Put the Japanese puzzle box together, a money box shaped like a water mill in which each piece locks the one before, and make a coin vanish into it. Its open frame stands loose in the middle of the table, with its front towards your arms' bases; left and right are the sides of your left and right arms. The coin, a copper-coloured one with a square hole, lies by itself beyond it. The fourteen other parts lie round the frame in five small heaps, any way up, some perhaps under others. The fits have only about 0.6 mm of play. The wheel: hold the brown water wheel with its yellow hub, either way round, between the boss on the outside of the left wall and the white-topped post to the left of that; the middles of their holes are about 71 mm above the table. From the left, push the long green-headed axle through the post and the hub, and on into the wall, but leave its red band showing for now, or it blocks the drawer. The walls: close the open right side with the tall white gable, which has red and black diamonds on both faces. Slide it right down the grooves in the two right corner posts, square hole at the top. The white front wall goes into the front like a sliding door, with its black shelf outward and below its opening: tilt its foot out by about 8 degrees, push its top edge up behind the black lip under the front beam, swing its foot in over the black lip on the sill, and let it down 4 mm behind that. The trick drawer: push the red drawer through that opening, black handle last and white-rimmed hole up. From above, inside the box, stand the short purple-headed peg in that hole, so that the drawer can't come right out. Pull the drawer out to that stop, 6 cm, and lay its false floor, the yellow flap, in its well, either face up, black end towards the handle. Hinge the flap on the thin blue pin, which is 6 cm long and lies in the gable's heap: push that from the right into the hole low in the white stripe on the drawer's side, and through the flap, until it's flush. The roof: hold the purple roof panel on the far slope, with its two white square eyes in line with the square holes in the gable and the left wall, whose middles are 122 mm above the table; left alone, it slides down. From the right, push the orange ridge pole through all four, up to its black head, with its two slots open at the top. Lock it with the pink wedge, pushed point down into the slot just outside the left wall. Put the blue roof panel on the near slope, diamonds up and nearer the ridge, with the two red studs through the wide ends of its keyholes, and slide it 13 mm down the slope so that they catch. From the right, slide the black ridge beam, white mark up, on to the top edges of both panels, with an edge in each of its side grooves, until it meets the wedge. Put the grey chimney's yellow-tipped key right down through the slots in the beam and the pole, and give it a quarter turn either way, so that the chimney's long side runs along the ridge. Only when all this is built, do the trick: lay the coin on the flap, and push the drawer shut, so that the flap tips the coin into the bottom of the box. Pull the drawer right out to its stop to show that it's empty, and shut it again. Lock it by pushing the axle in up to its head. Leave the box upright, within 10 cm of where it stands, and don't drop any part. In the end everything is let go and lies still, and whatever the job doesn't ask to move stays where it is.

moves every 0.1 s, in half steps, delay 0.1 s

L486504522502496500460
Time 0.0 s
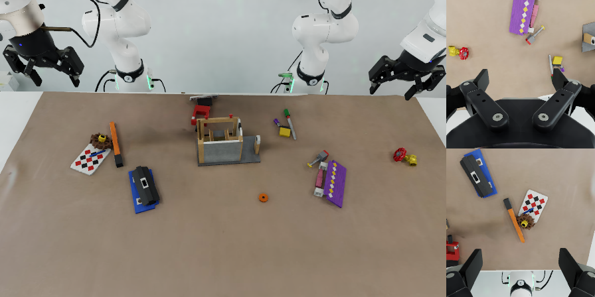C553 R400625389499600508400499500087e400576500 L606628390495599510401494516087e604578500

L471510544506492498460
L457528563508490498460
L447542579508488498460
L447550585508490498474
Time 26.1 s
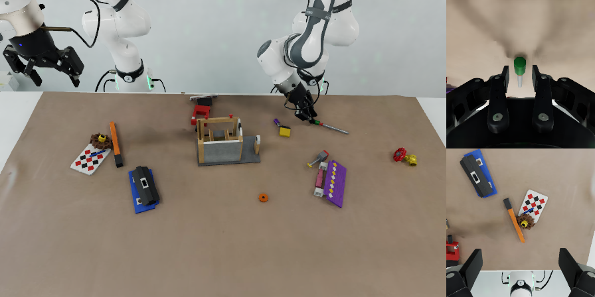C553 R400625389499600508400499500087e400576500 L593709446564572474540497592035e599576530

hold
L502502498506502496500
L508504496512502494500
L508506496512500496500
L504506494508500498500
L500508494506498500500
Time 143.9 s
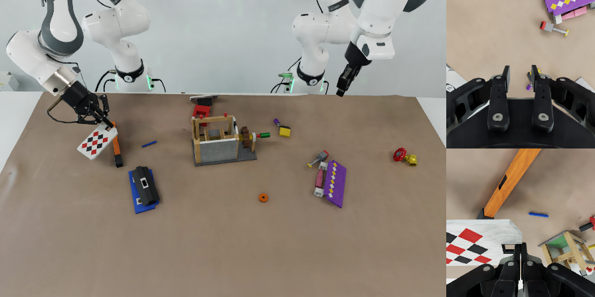C553 R413684413564574477559473576003e380577530 L595654424499600500436499423033e607579543

R590396485515532456497
R594396485517530456497
R596398488519530454497
R598400486519528454497
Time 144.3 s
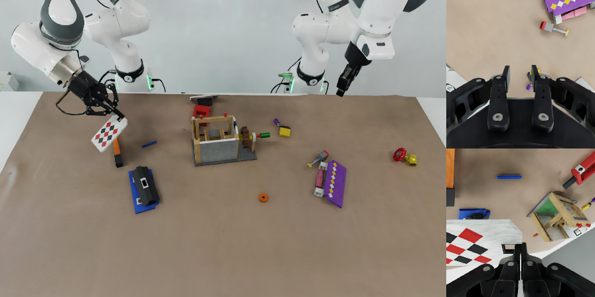C553 R425671411573562473563454563003e379579536 L595654424499600500436499423033e607579543

R602402488521526454497
R604406488521524452497
R604408486523522452497
R602414486525520452497
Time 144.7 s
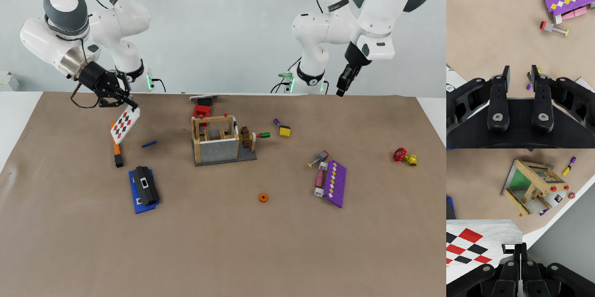C553 R440658411582548470557434549003e378580539 L595654424499600500436499423033e607579543

R600418484525520454497
R598424482525520454497
R594428479527518456497
R568444479518514468497
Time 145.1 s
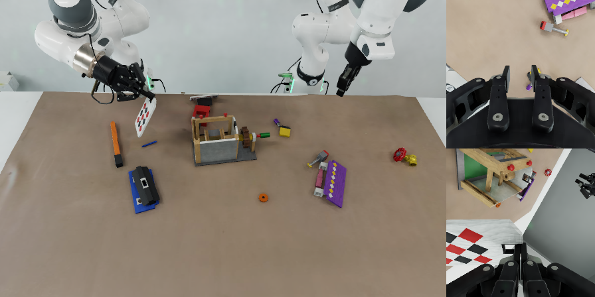C553 R454649411589533468544417534003e376580538 L595654424499600500436499423033e607579543

R566448477520512468497
R570448473523514464497
R582450471527514458497
R588456471529512456497
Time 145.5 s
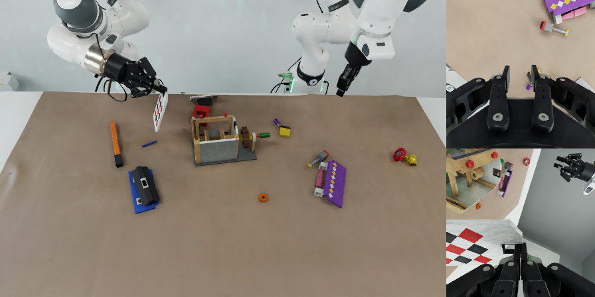C553 R462643411592521466529407522003e375580536 L595654424499600500436499423033e607579543

R588472469531508456497
R587484467531506458497
R565494463522504470497
R553510461518504476497
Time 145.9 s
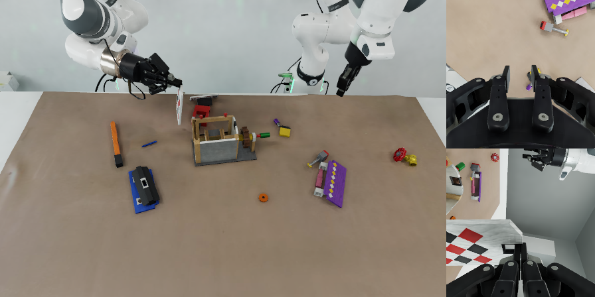C553 R473640412594507466510401508003e376579531 L595654424499600500436499423033e607579543

R543514457514504480497
R537516459512504480497
R529520460508504488497
R523520460504504492497
